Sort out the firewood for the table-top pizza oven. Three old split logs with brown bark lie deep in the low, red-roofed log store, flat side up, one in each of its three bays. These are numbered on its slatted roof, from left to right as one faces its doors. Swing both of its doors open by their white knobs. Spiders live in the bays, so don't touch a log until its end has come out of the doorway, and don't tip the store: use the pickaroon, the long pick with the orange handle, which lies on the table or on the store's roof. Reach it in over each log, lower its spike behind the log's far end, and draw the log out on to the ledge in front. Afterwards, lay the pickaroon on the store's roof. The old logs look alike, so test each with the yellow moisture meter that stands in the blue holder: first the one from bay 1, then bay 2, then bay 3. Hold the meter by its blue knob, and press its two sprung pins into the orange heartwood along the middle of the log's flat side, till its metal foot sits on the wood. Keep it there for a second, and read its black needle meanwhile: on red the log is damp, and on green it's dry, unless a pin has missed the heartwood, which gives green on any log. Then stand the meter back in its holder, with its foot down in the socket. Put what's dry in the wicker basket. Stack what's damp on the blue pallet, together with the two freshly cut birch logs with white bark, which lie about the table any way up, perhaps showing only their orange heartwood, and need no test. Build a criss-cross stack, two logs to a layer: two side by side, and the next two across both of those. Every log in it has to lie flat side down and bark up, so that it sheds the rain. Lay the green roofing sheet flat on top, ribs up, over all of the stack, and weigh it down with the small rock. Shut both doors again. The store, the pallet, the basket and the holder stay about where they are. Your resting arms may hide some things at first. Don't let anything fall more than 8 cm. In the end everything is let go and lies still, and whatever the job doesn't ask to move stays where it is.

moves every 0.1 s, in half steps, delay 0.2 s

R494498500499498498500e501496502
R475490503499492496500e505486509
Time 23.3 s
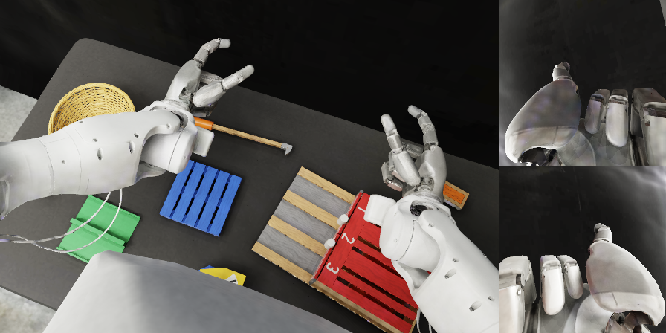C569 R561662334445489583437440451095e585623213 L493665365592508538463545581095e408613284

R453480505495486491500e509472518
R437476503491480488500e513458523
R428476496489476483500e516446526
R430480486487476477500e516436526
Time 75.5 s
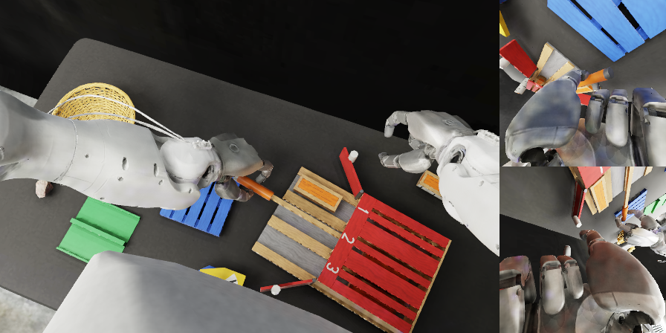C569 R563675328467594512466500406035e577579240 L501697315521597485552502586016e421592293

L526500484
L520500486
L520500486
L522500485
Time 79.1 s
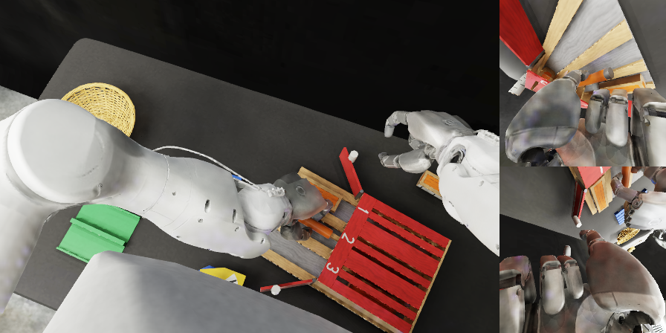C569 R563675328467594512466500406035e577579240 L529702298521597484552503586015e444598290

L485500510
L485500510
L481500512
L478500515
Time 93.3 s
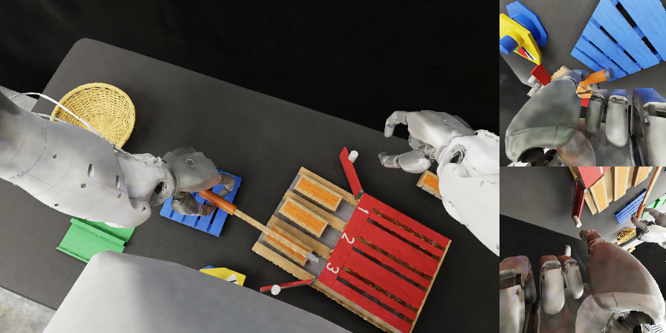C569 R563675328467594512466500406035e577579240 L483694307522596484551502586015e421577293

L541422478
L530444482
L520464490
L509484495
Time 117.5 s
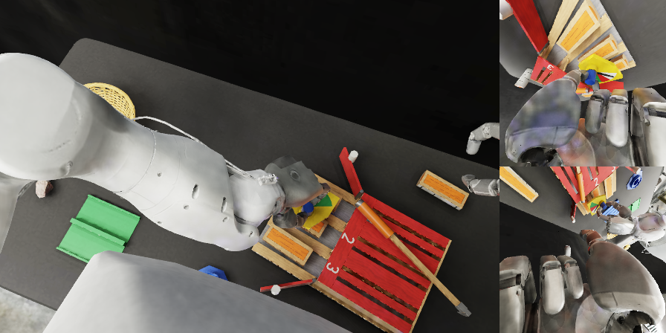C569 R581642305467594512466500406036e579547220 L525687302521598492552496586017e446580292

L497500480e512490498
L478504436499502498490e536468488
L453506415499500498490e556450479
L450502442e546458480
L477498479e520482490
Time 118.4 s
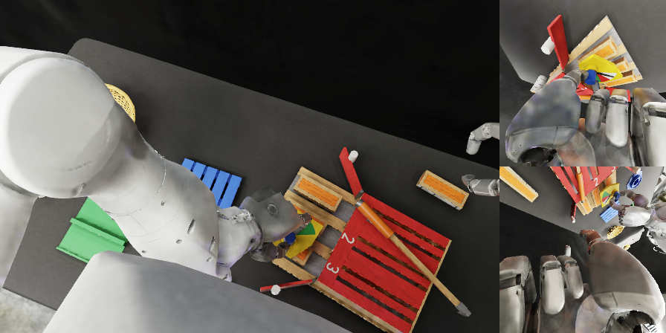C569 R581642305467594512466500406036e579547220 L517688288522597492551496586017e454573288

L500504500
L500508500
L502508499
L502506499
L500506500500498500490
L500506500e490514506
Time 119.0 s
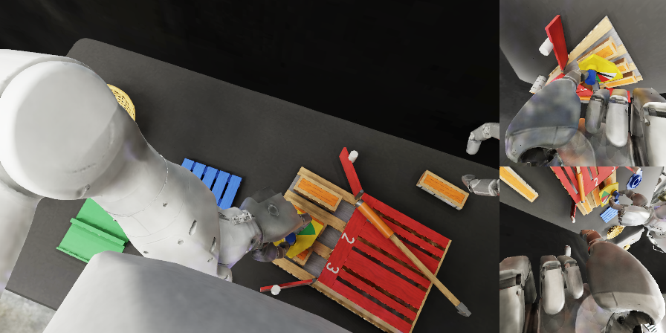C569 R581642305467594512466500406036e579547220 L517689288522597492551496586017e454574288

L500508500e488516507
L498508501
L499506498
L500506500
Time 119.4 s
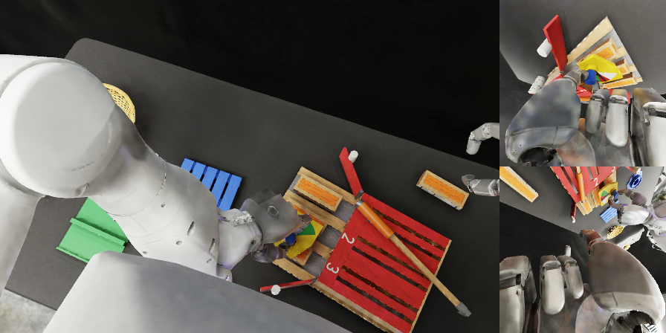C569 R581642305467594512466500406036e579547220 L517690288522597492550495586017e453576289

L500504500
L499504498
hold
L500502500
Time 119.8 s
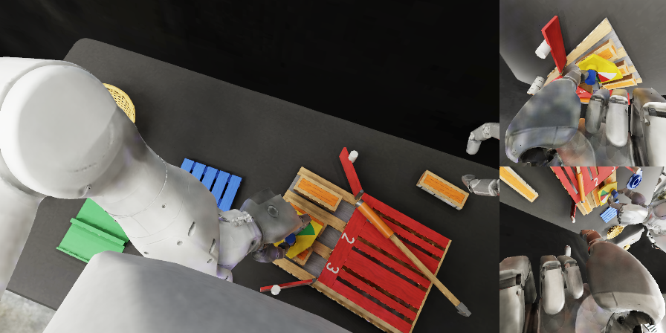C569 R581642305467594512466500406036e579547220 L517691288522597492550496586017e453577289

L500504500e489510504
L499504498e489510504
L500500500
hold
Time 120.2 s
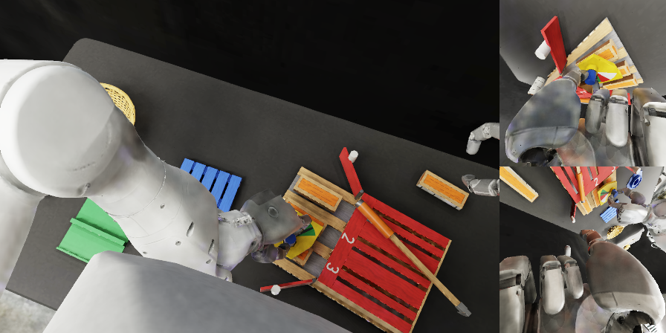C569 R581642305467594512466500406036e579547220 L517692288522597492550495586017e452578290

hold
hold
hold
L498502501
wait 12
L500486500
L500470500
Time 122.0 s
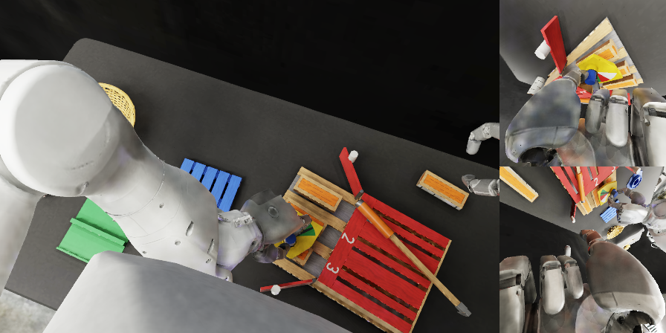C569 R581642305467594512466500406036e579547220 L517692288522597492550495586017e452578290

L501464502
L501464502
L501480502
L501494502
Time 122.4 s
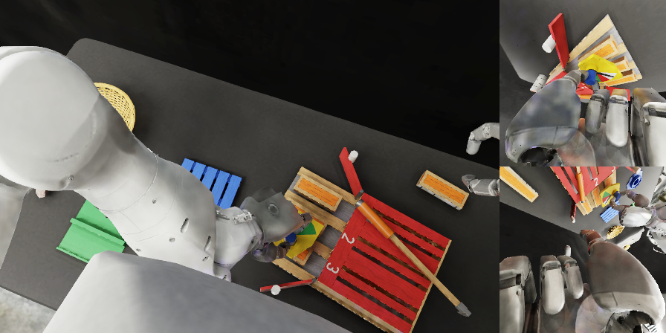C569 R581642305467594512466500406036e579547220 L517686288522597492550496586017e451574290

hold
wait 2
L494500502502502499490e496500501
L478504500504510499490e489498504
L458508497506518500490e481496505
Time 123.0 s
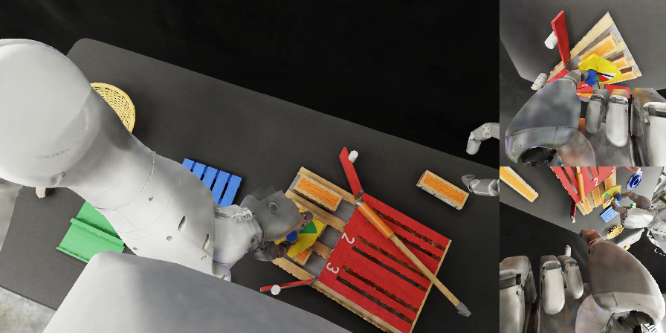C569 R581642305467594512466500406036e579547220 L516684288522597492551495586017e449572290

L440510489507524502490e471494507
L426510479505528502490e462492508
L415508468503532501490e460490507
L413506458501534502490e457490506
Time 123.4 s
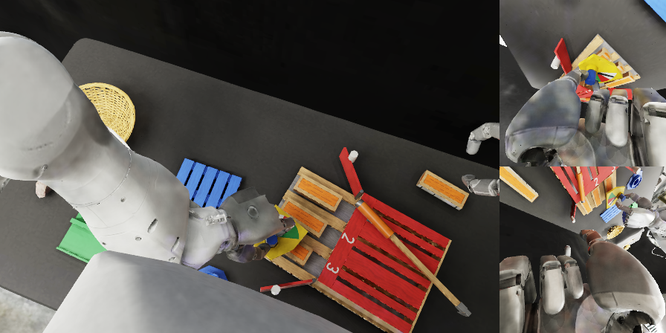C569 R581642305467594512466500406036e579547220 L506686286520598494563492577017e445571291

L414504449496532501490e457492506
L419500445494528500490e461492504
L432496447493524498490e467494502
L451494457495520498490e475496501
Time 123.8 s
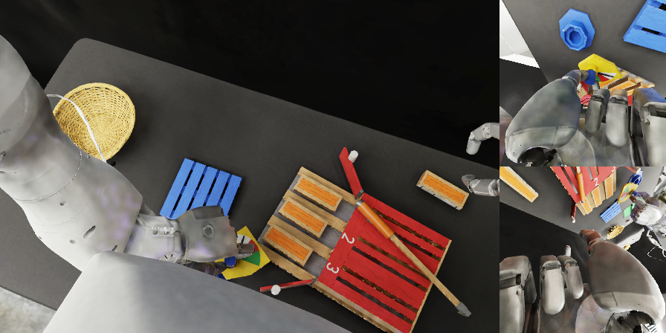C569 R581642305467594512466500406036e579547220 L485688275516598487582494557017e436569292

L470496473497512499490e485498499
L489498489e494500500
hold
hold
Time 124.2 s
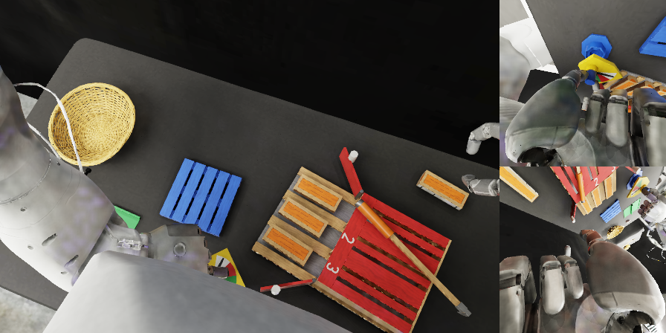C569 R581642305467594512466500406036e579547220 L478687268515597484587495549017e432569292

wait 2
L502510499
L504518499
L503518497e462530506
L502516499e446530505
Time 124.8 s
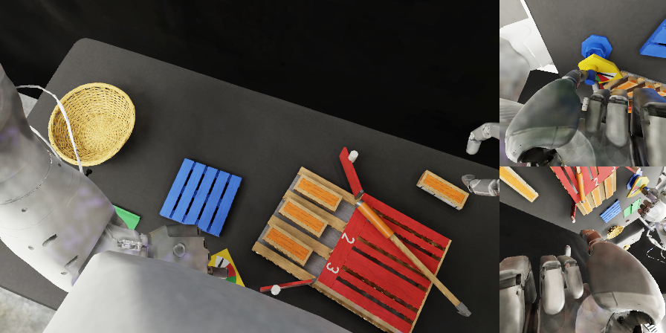C569 R581642305467594512466500406036e579547220 L478689268515597484587495549017e430570293

L496518501
L499516498
L499512498e468522500
L500510500e457522499
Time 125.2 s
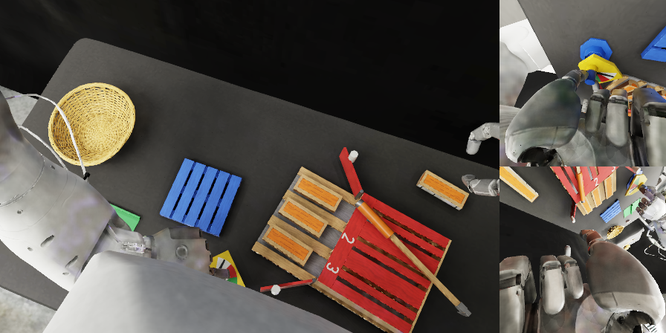C569 R581642305467594512466500406036e579547220 L478692268515597484587495549017e424575293

L498506501
hold
L499500498497500499520
L499500498497500499520
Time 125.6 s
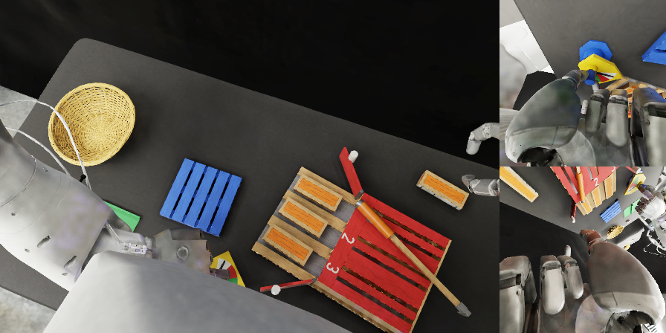C569 R581642305467594512466500406036e579547220 L478694268516597484587494550017e420578293

L500500500500500500514
hold
hold
hold
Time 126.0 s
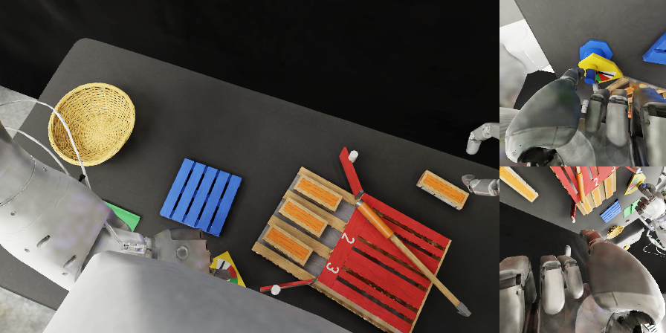C569 R581642305467594512466500406036e579547220 L478694268516597483587494550031e420577293

hold
L500486500
L500472500
L498460501
L500454500e466462489
L501462502e466472489
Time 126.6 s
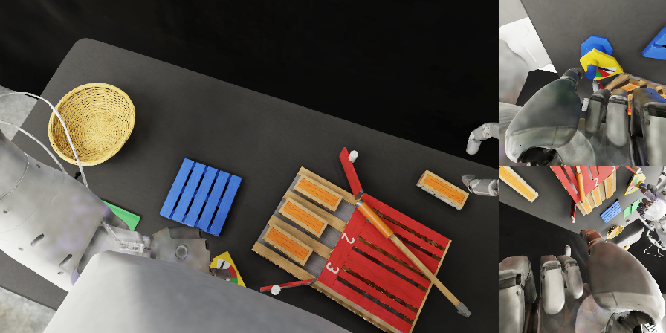C569 R581642305467594512466500406036e579547220 L478688268516597483587494549031e418574292

L499474503
L499488503
hold
hold
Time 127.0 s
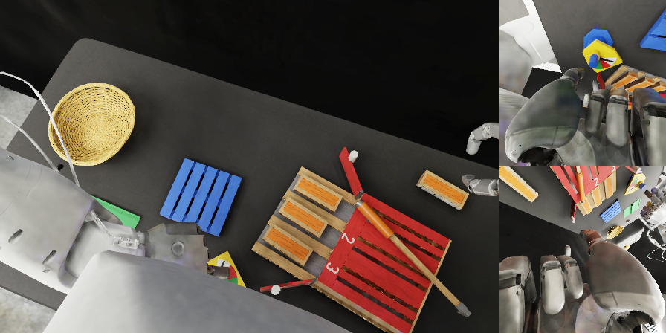C569 R581642305467594512466500406036e579547220 L479682268516597483587494550031e414569291

hold
R497506503e498502505
R492520514496502495500e492508518
R485536527493506488500e484514536
R472554534492508484500e474522550
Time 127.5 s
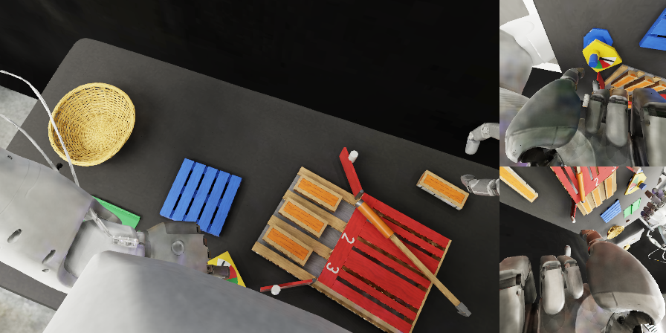C569 R581644307469594511466500406036e577548223 L478682268516597483587494550031e414569291

R456570541491508482500e466532562
R442582544491508482500e461542571
R427590539491508482500e454552571
R411598530491508482500e449558569
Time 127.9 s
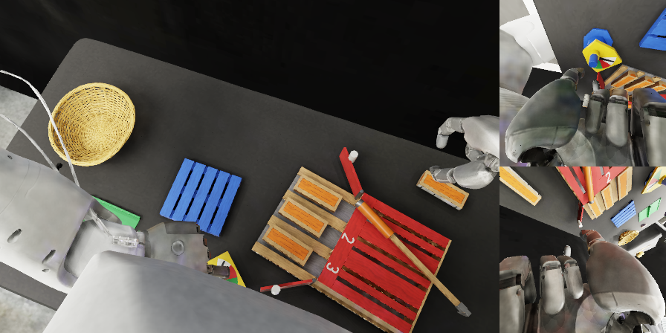C569 R572658315482598507459499409036e571554234 L478682268516597483587494550031e414569291

R398600520492508484500e445566564
R391596505491508488500e446566555
R388588493493508492500e445564547
R396576486493508494500e449558535
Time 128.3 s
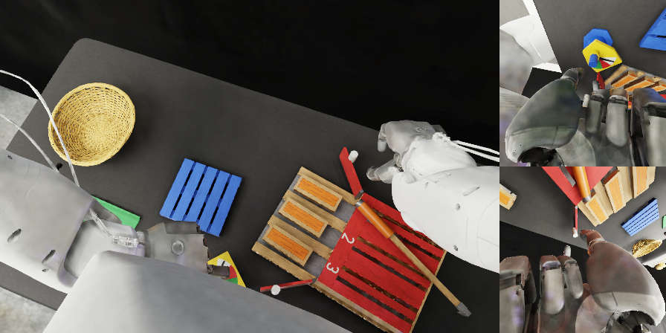C569 R554676320493600502454499411036e562565246 L478682268516597483587494550031e414569291

R409562481494508496500e456550525
R431546481495506498500e468538517
R459526488e482522509
R485508495e493508503
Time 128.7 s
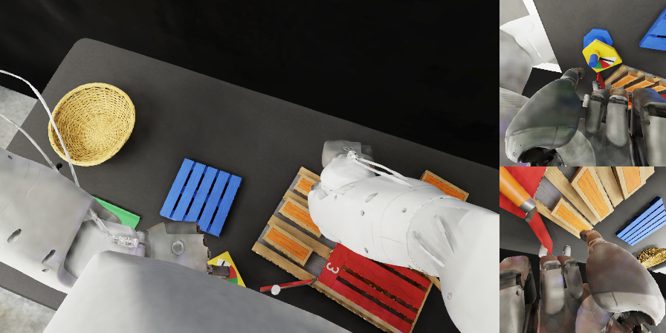C569 R532692317498600498448497415036e552577254 L478682268516597483587494550031e414569291

hold
hold
hold
hold
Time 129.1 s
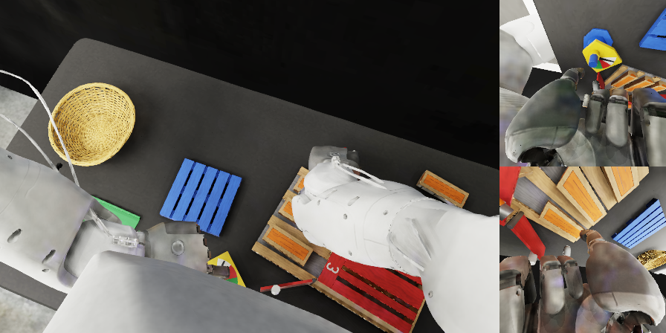C569 R530693316498600497448497415036e550579254 L478682268516597483587494550031e414569291

R500510500500500500513
R500518500500500500513
R499522498500500500506
R499522498
R499522498
